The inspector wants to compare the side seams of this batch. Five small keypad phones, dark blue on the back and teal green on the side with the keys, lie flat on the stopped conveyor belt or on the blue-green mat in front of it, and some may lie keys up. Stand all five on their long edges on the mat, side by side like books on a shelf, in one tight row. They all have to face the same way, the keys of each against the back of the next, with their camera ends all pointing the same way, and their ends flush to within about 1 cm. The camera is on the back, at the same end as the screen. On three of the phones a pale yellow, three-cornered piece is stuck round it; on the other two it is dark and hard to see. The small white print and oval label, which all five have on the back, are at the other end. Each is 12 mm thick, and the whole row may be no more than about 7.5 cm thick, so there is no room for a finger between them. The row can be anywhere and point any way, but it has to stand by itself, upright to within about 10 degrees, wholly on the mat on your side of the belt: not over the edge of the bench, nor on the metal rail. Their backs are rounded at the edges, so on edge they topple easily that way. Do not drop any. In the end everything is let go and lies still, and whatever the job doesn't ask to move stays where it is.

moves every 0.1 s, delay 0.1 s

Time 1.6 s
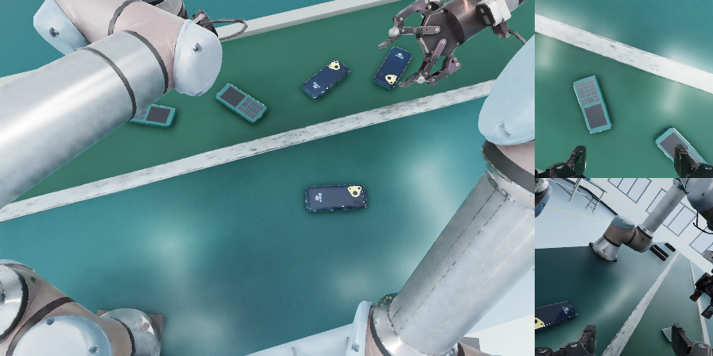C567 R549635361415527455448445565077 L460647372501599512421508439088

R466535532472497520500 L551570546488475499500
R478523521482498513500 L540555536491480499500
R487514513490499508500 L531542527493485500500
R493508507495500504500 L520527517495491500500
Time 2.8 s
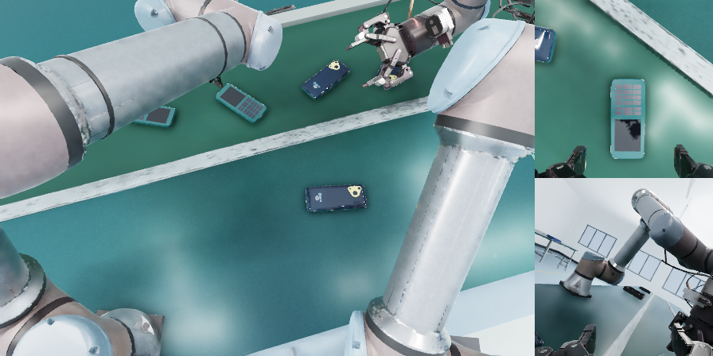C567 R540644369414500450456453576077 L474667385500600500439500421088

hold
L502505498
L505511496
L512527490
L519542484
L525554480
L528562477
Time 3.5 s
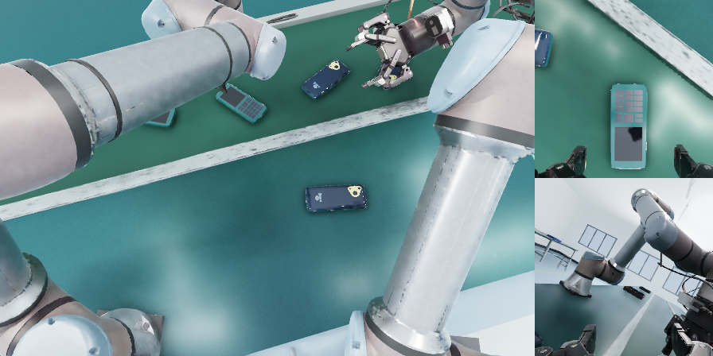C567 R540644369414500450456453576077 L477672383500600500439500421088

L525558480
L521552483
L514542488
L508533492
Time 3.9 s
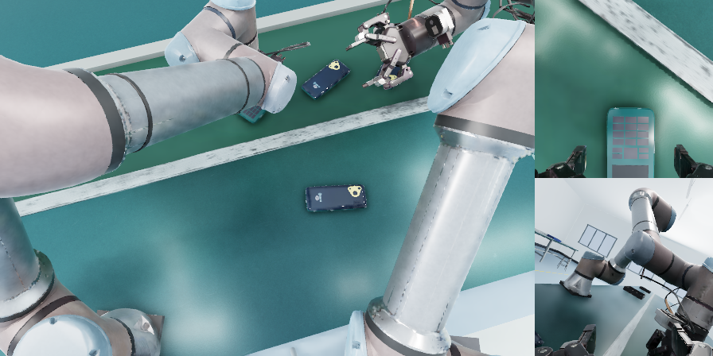C567 R540644369414500450456453576077 L483686378500600500439500421088

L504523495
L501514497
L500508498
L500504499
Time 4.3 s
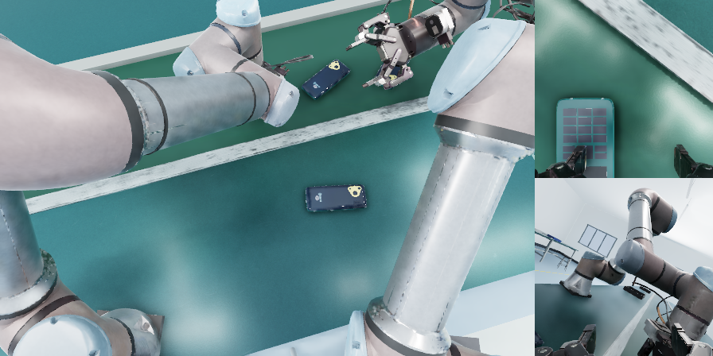C567 R540644369414500450456453576077 L485692377500600500439500421088

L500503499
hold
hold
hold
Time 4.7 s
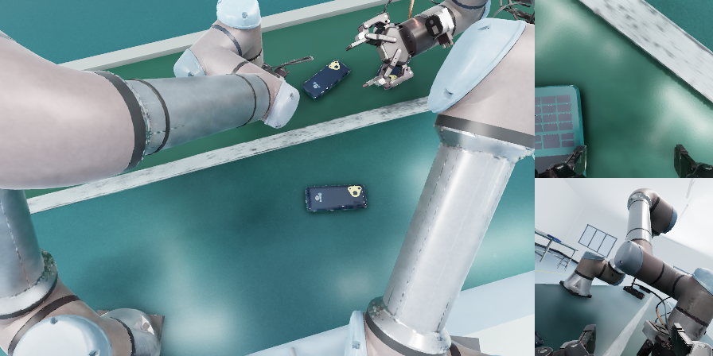C567 R540644369414500450456453576077 L485693377500600500439500421088

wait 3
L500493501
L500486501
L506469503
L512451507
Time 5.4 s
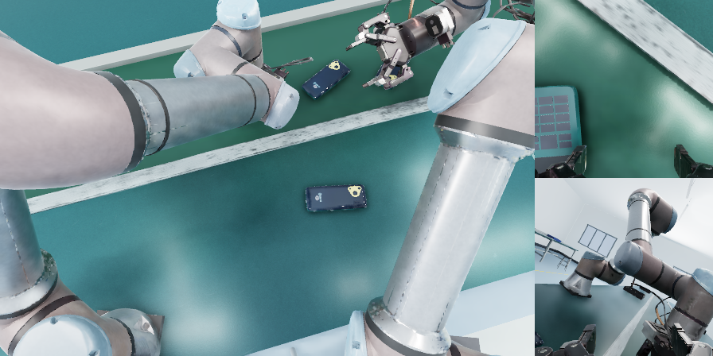C567 R540644369414500450456453576077 L485692376500600499439499421088

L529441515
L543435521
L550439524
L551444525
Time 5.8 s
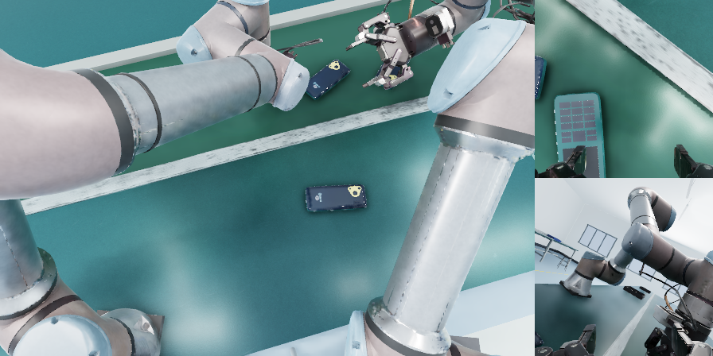C567 R540644369414500450456453576077 L492678380500600500439500421088

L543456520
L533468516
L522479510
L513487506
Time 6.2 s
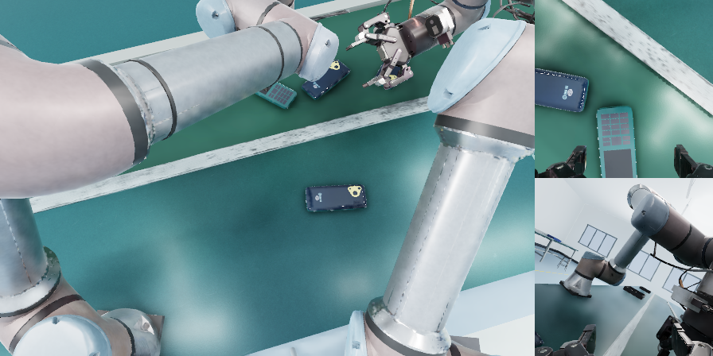C567 R540644369414500450456453576077 L501669384500600500439500421088

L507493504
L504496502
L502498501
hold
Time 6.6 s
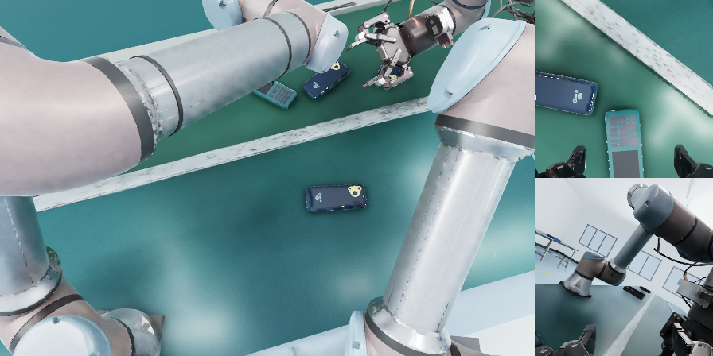C567 R540644369414500450456453576077 L504666385500600500439500421088

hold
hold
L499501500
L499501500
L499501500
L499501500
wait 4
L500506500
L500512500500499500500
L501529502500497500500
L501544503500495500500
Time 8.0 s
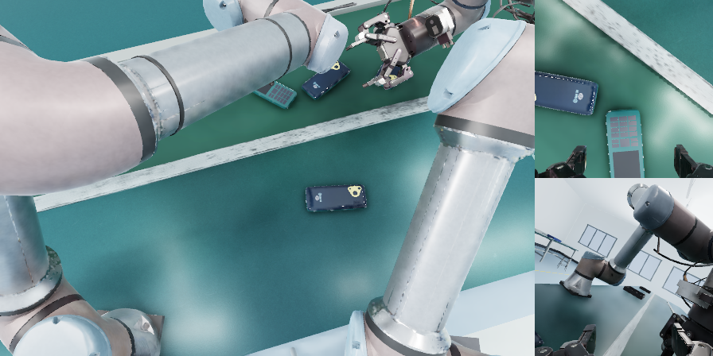C567 R540644369414500450456453576077 L504668386500600500439500421088

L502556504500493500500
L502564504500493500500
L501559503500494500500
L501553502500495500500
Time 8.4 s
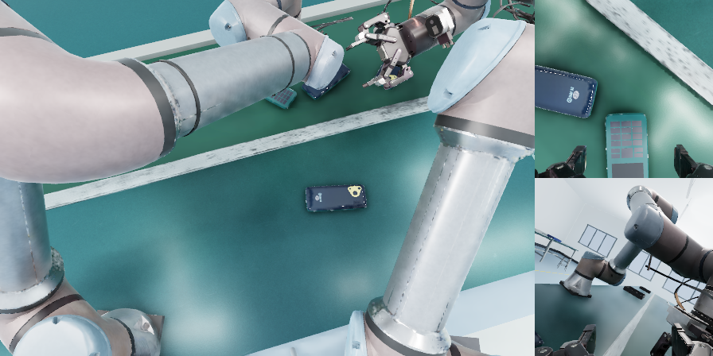C567 R540644369414500450456453576077 L504681387500600500443500418088

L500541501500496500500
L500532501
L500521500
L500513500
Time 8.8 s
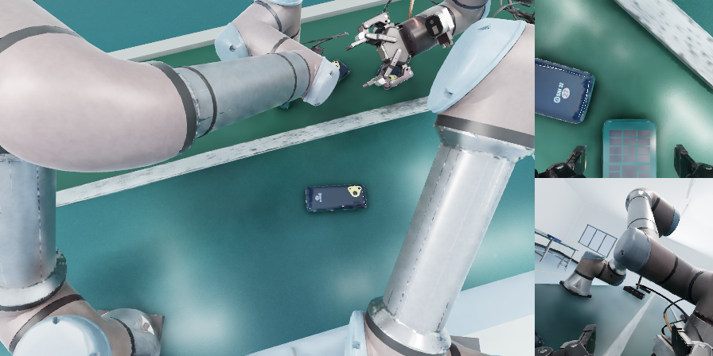C567 R540644369414500450456453576077 L504690387500600500445500416088

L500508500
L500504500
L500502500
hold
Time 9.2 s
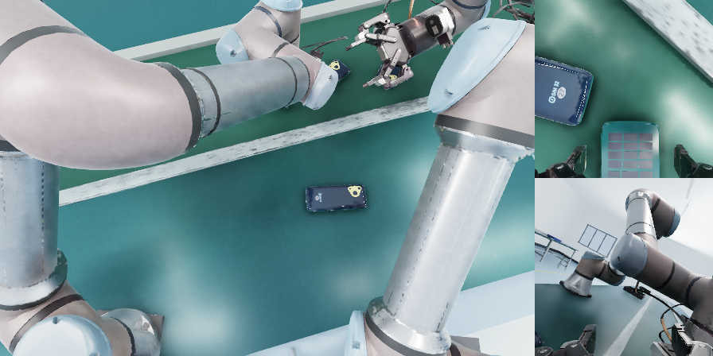C567 R540644369414500450456453576077 L504693387500600500446500416088

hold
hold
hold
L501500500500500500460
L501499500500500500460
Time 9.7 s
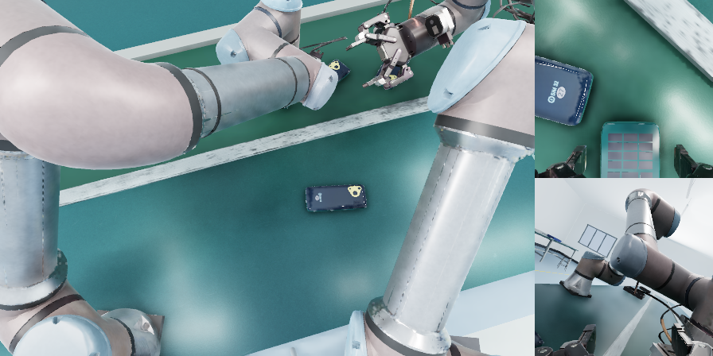C567 R540644369414500450456453576077 L504693387500600500446500416088

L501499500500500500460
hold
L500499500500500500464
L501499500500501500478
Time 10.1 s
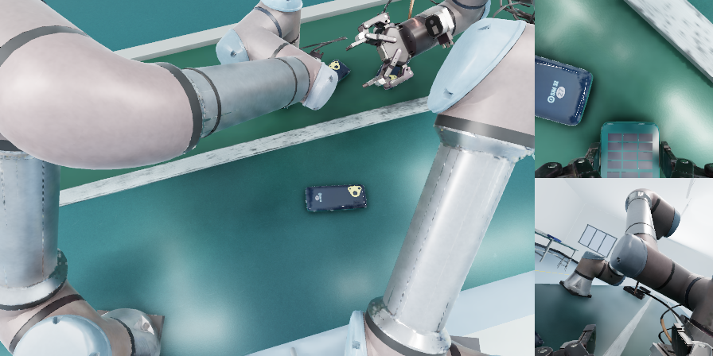C567 R540644369414500450456453576077 L504693387500600500446500416059

L501491500500501500482
L501483500500501500482
L501460499501500498482
L502438498503498496490
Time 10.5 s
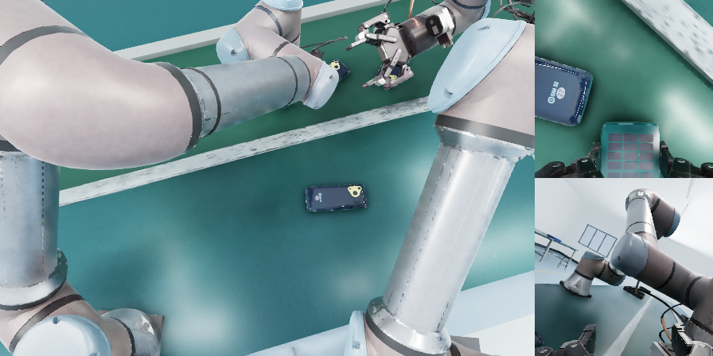C567 R540644369414500450456453576077 L504691387500600500446500416059

L507420488508493485490
L512408479514488475490
L517412469518484462490
L520418462521481453490
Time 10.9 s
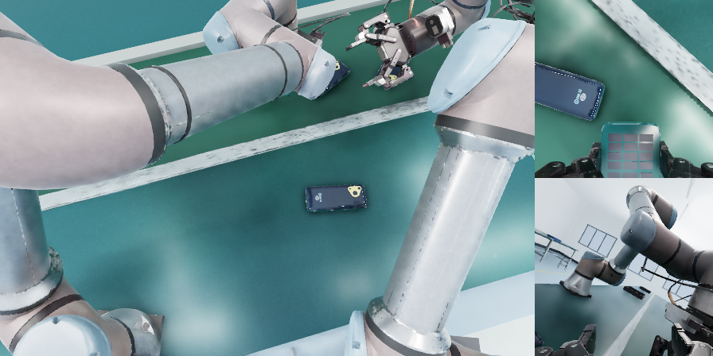C567 R540644369414500450456453576077 L506675385510599506450510414059

L522430457522480446490
L522438453521479442490
L522444451519481438490
L522447449518482436490
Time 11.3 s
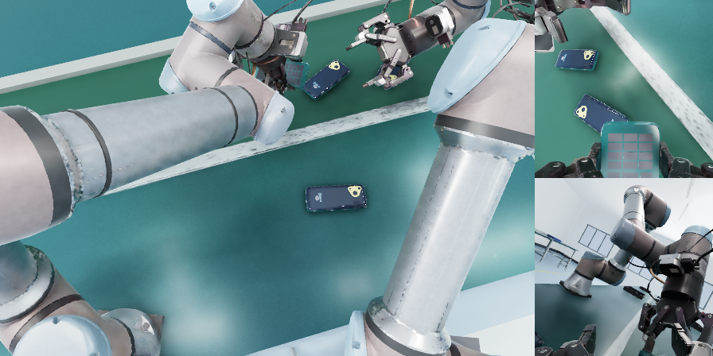C567 R540644369414500450456453576077 L512658376546585527476541412059

L523447446516485433490
L523446443515486429490
L521449443514489430490
L519450443513492431490
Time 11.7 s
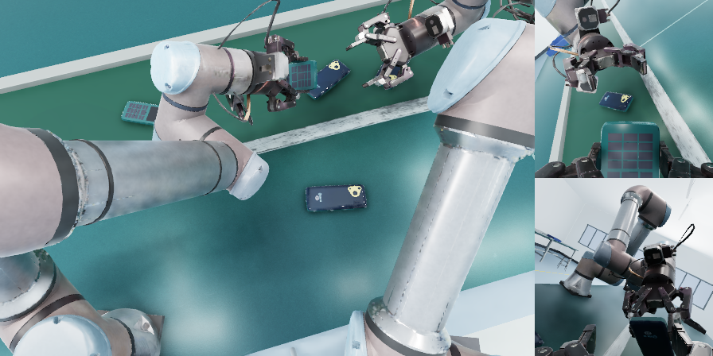C567 R540644369414500450456453576077 L517649368571556543507555417059

L515455447511494439490
L510461452509497446490
L505470461506498458490
L501479470504500471490
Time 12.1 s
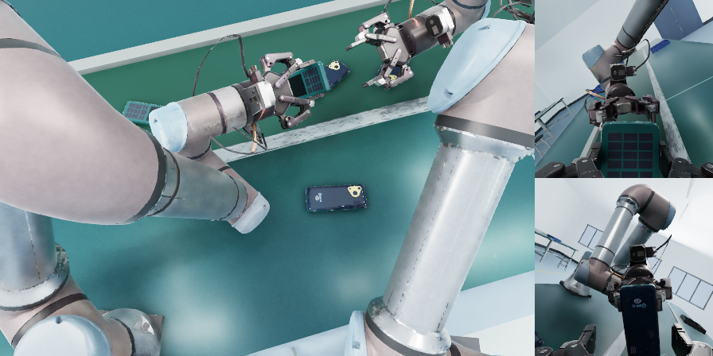C567 R540644369414500450456453576077 L522640359584519550534553423059

L498489481502500483490
L498495490501500491490
L498498495500500496490
L499499497
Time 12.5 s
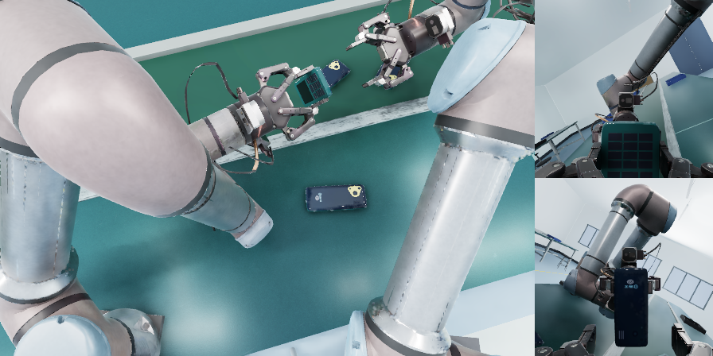C567 R540644369414500450456453576077 L522636354586501551544548424059

L499500499
hold
hold
hold
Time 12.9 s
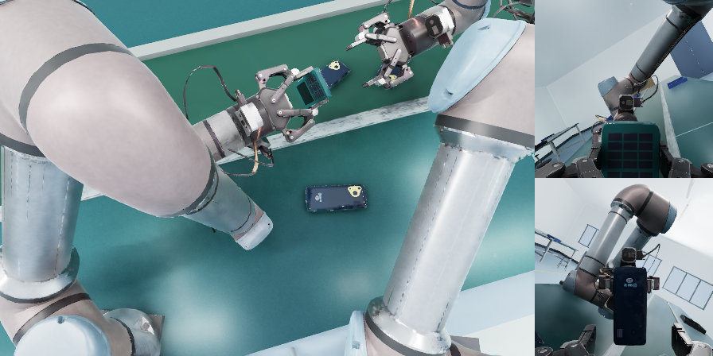C567 R540644369414500450456453576077 L522636353586500551545547424059

hold
R495499497
R490499494
R475498485
R461496476
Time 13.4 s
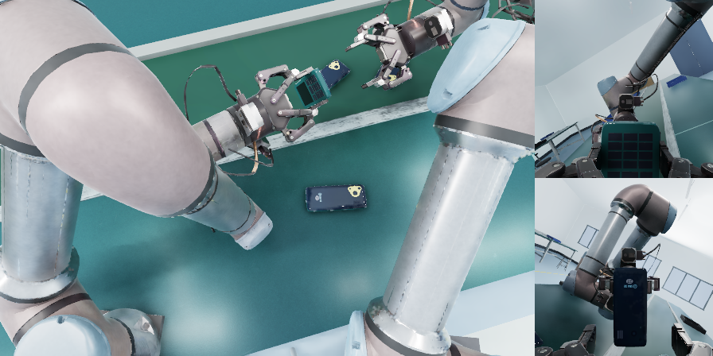C567 R539644368414500450456453576077 L522636353586501551544547424059

R452496470
R446496466
R450496469
R456496473
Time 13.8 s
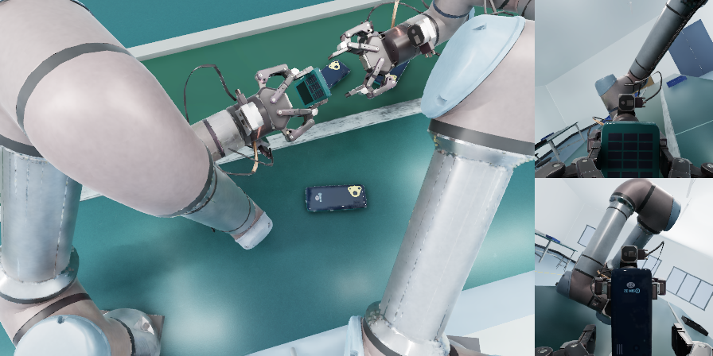C567 R529643362414500450456453576077 L522636353586501551544547424059

R465497479
R473498483
R482498489
R489498493
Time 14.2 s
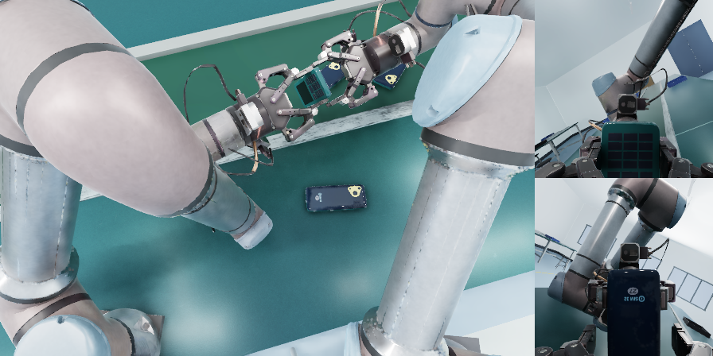C567 R520643357414500450456453576077 L522636353586500551545547424059

R494498496
R497498498
R498498499501500500463
R499499500501500500463
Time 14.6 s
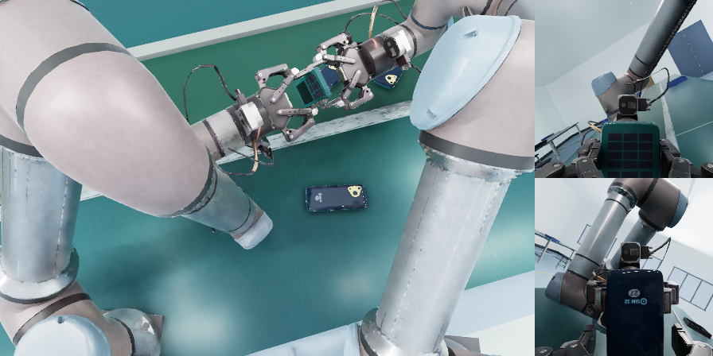C567 R518643355414500450456453576077 L522636353586500551545547424059

R500499500501500500463
hold
R500500500500500500478
R501500500500500500481
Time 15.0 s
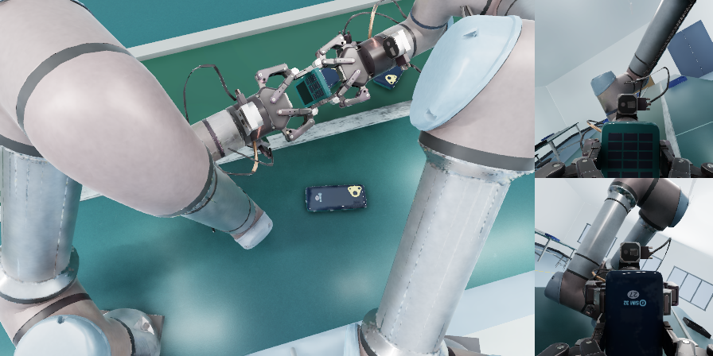C567 R517643355414500450456452576058 L522636353586500551545547424059

R501500500500500500481
R501500500500500500481 L500501500500500500522
L500501500500500500522
L499501500500500500522
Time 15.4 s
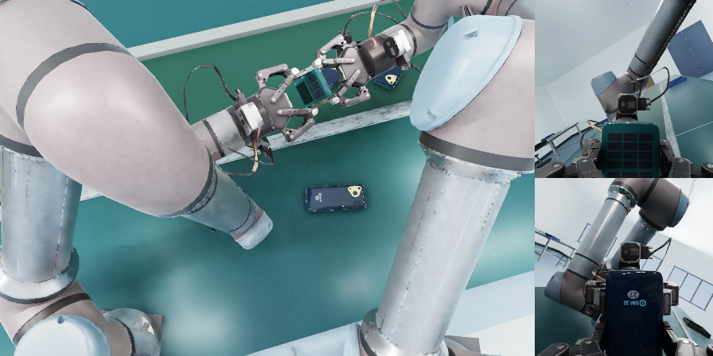C567 R517643355414500450456452576058 L522636353586500551545547424059

L499501500500500500522
L493500496500500500517
L486500492
R506501504 L466501482
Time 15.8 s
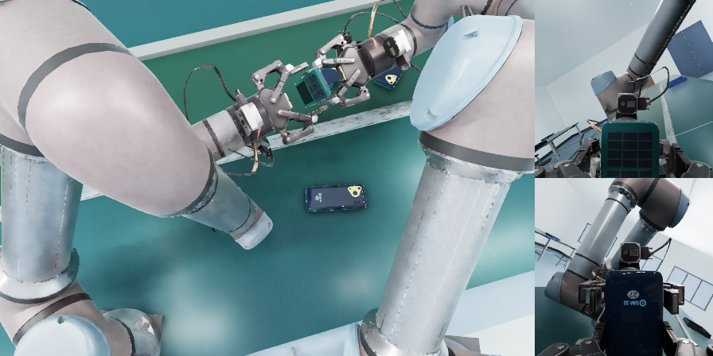C567 R518642355414500450456452576058 L522636353586500551545547424081

R512501507 L449501473500500502500
R512511508501500488490 L427504474497500508506
R512521508502501476490 L412509478495500514506
R504534503503503462490 L402516493490501524506
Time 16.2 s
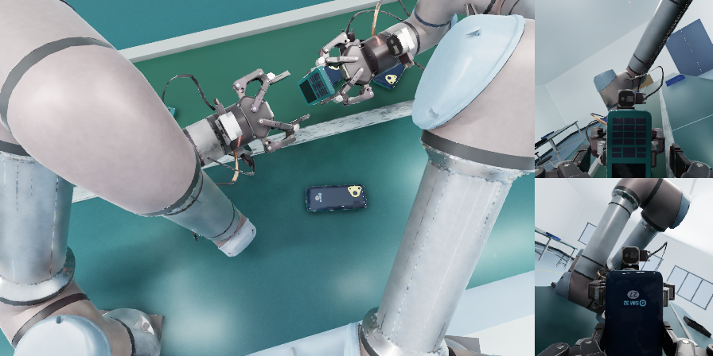C567 R520643356414503450454453576058 L511637349586503551544547423081

R496540499504505452490 L397524507487501532506
R490546496506509445490 L395529519484502538500
R485549494507511442490 L396531526482502541500
R488537496506510455490 L418524520485502532500
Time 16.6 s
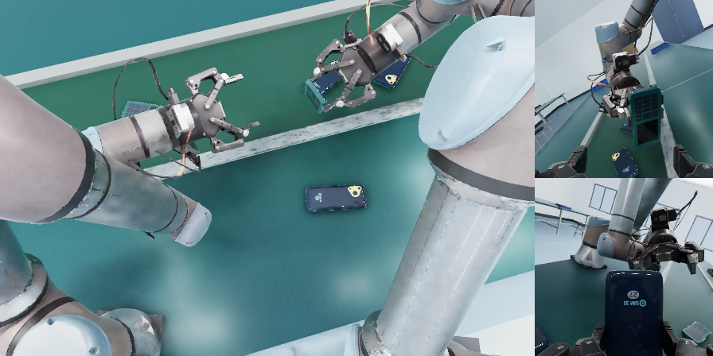C567 R519654356422540453441474576058 L485643351581532548529550418087

R487537496508513455490 L415525523484503534500
R487538495509515454490 L410526527483504537500
R485542494512518451490 L403528530481505541500
R485545493514521447490 L396530532480505544500
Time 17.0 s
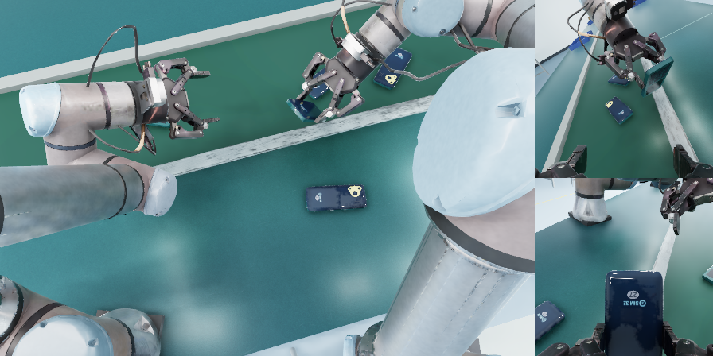C567 R516664354440571463442493581058 L466649358569559541515545412087

R484546493517524447490 L390531534478506546500
R484546494519526448490 L385532535476507548500
R486541495520525454490 L382532535475508548500
R487536495520523459490 L382531534474509548500
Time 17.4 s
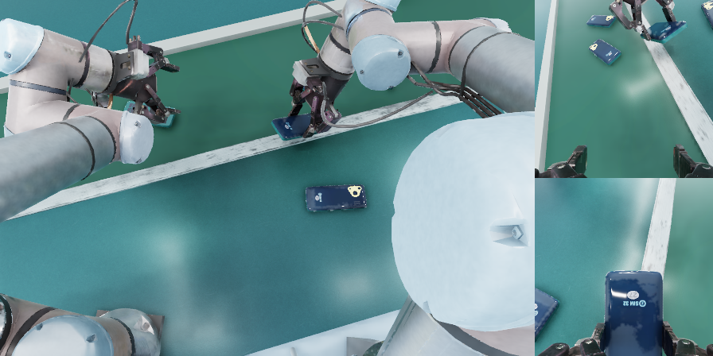C567 R513674352468593479454504589058 L445656366548582530499534406087

R490527496517518469490 L394528530476508543500
R492520497514513477490 L405524527478507538500
R494513498509508485490 L427518521483506529500
R496509498505505492490 L445513516487504522500
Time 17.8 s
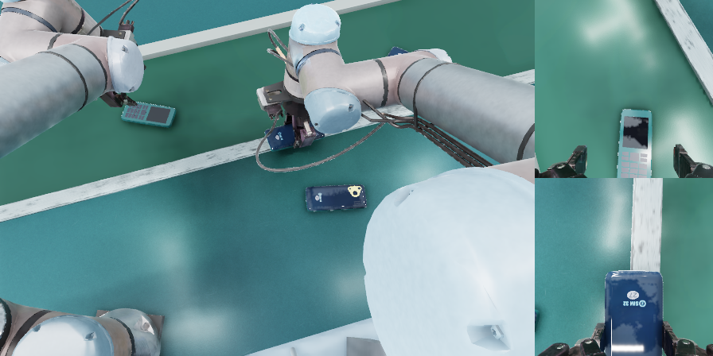C567 R511681351495600496470502595058 L420664374515598510485512402087

R497506499502503496490 L465508510491503514500
R498504499 L479504506495502508500
R499503499 L489502503497501504500
R499503499 L494501501
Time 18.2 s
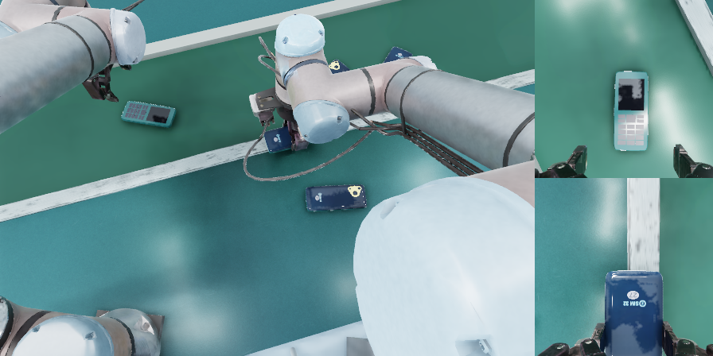C567 R510683351500600500474500596058 L409666377501600501481501402087

R499502499 L497500500
hold
hold
hold
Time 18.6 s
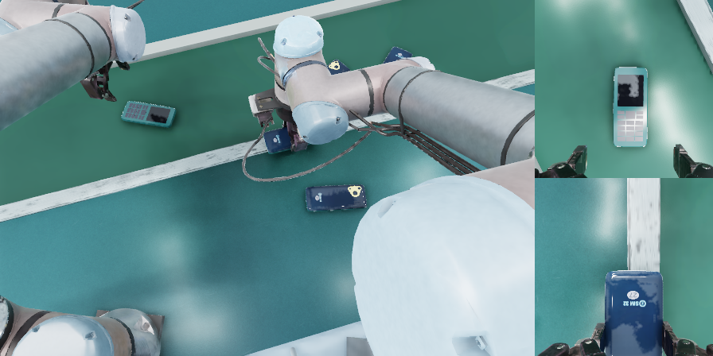C567 R510683351500600499474500597058 L408667377500600500481500402087

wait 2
R499502505
R498505509
R497509511
R496512513
R497513510
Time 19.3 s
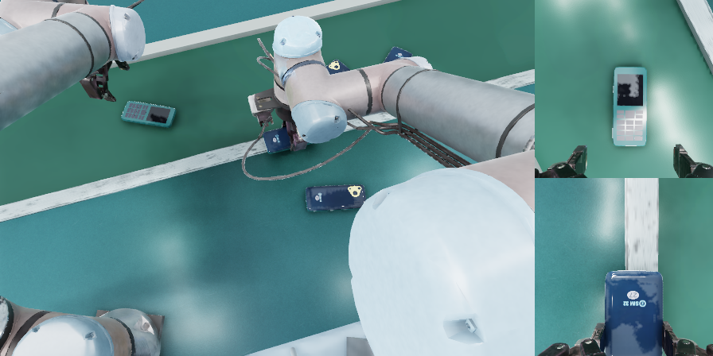C567 R509685352500600499474501597058 L408667377500600500481500402087

R498514507
R499510505
R499506503
R499503502
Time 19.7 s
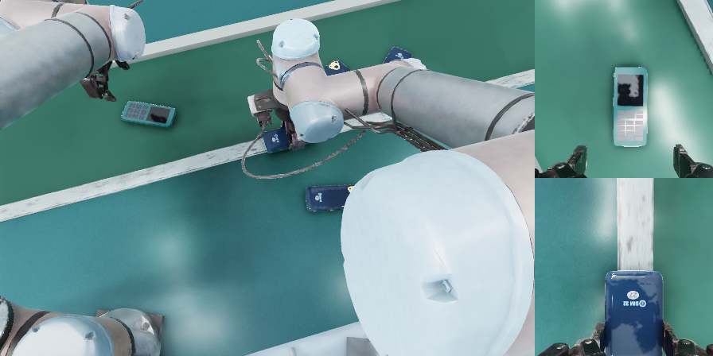C567 R509688354500600499474501596058 L408666377500600500481500402087

R500501502
R500500501501500500519
R500499501501500500519
R500499501501500500519
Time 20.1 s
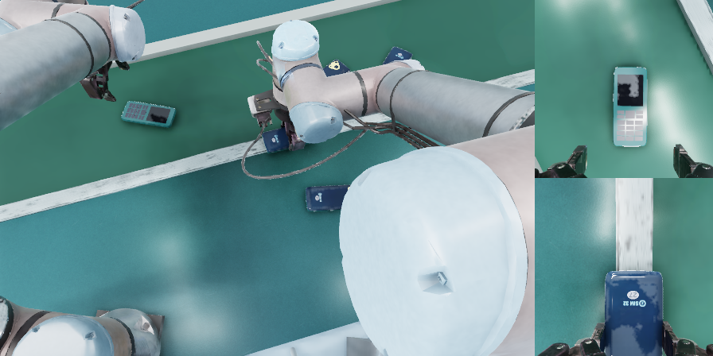C567 R509688354500600499474500596058 L408666377500600500481500402087

R500499500500500500519
R500493499500500499512
R500486499
R502467497
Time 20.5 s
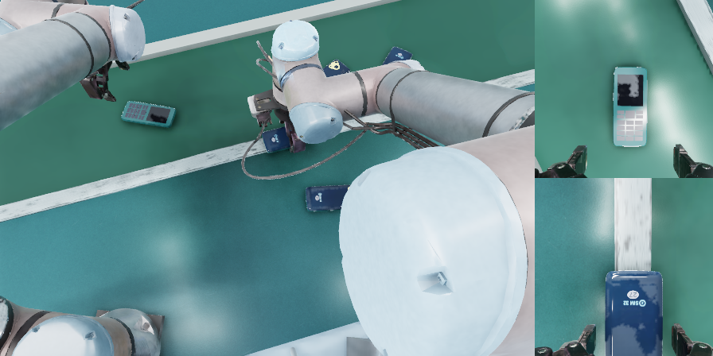C567 R509688354500600500474500596077 L408666377500600500481500402087

R504450495
R518446476500504500508
R531446459500506500508
R544456441500510500508
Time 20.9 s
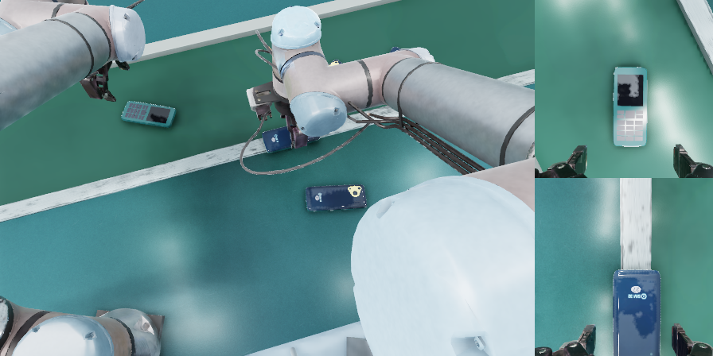C567 R511677351500600500475500597077 L408666377500600500481500402087

R552465428500511500508
R556473422500513500500
R558477419500513500500
R554482425500512500500
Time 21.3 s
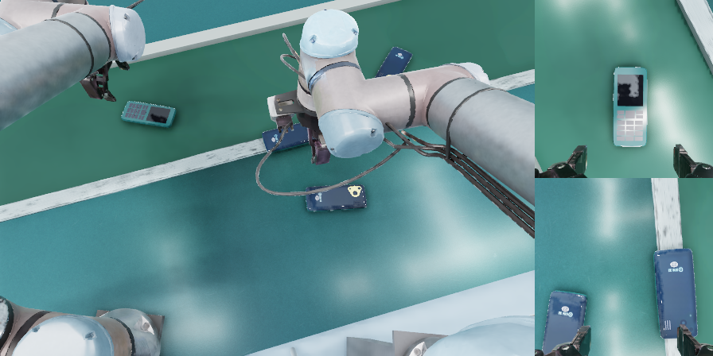C567 R521669337500600500483500599085 L408666377500600500481500402087

R548485432500511500500
R538489447500508500500
R528492459500506500500
R518495474500504500500
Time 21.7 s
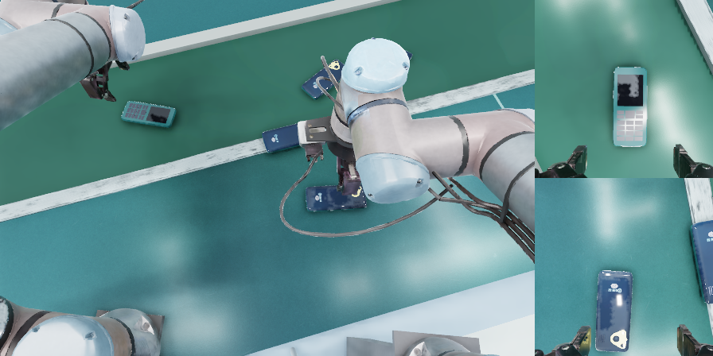C567 R533665321500600500492500600085 L408666377500600500481500402087

R511497484
R506498491
R503499495
R502499498
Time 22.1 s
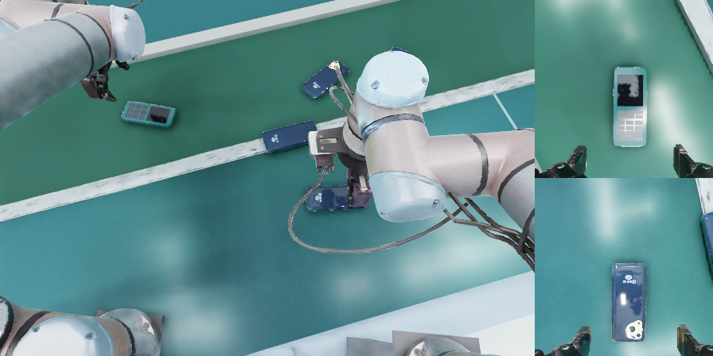C567 R536664316500600500494500600085 L408666377500600500481500402087

hold
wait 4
R499506500
R498512500
R496529500
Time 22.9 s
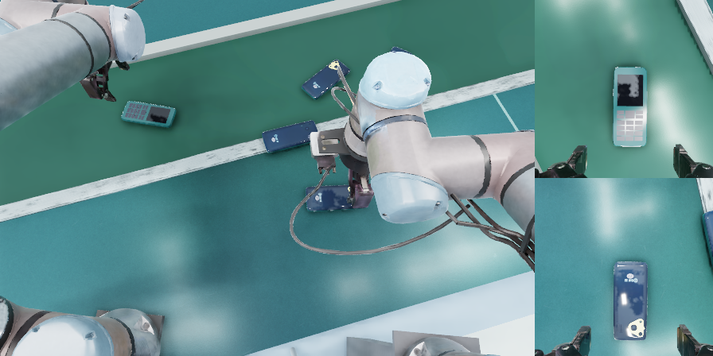C567 R537664315500600500495500600085 L408666377500600500481500402087

R495544500
R493556500
R493563500
R494559500
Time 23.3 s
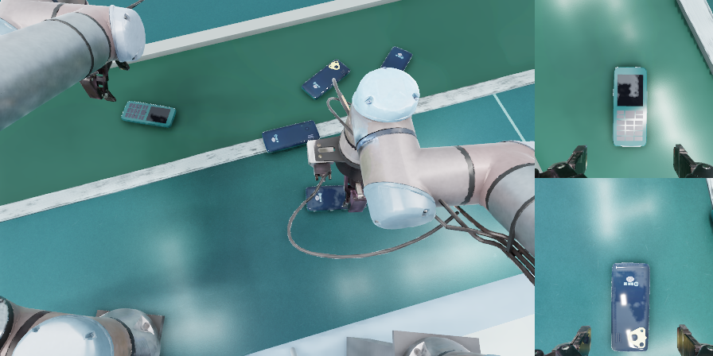C567 R536673315500600500495500600085 L408666377500600500481500402087

R495552500
R496541499
R497532499
R498522499
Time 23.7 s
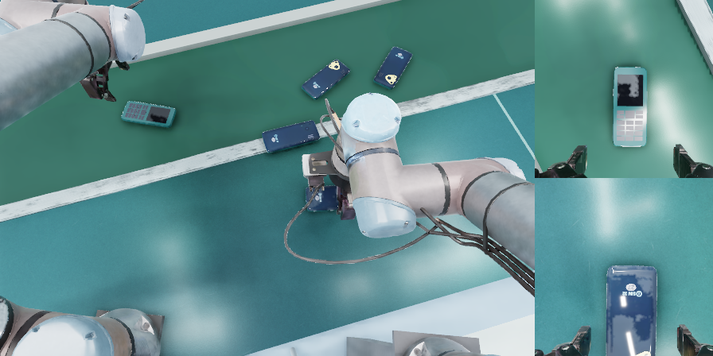C567 R535686316500600500495500600085 L408666377500600500481500402087

R499514499
R499508499
R499504500
R499503500
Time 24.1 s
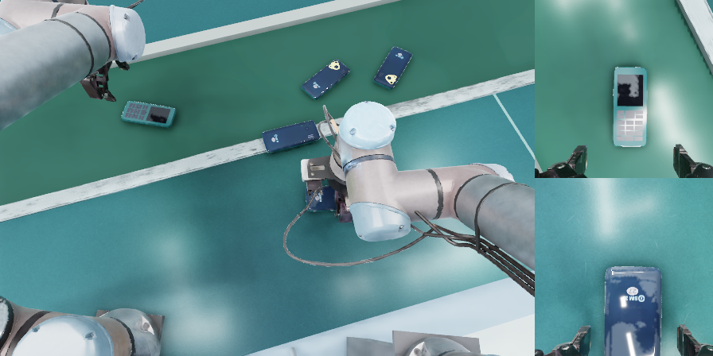C567 R535690315500600500495500600085 L408666377500600500481500402087

R500502500
hold
hold
hold
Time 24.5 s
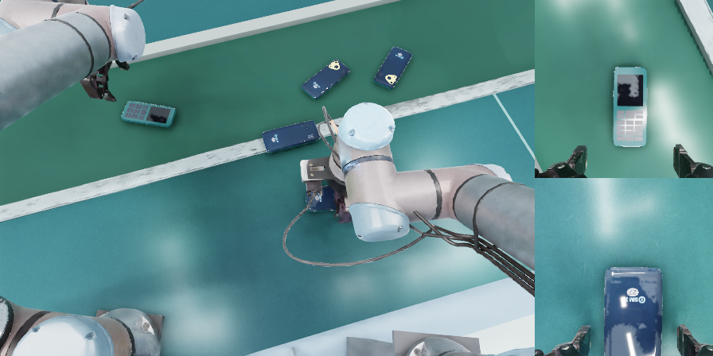C567 R534690315500600500495500600085 L408666377500600500481500402087

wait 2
R500499500500501500460
R500499500500501500460
R500499500500501500460
hold
